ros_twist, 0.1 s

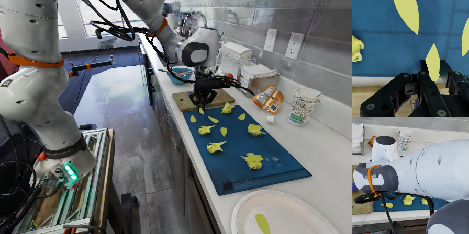R 549 132 26, -3 1 -100, -100 1 3, 24. Camera 289 -535 451, 17 82 -55, 97 -22 -4

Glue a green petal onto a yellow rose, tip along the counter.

twist: {linear: {x: 0.004, y: 0.003, z: 0.002}, angular: {x: 0.00, y: 0.00, z: 0.00}}
gripper: {position: 0.000}
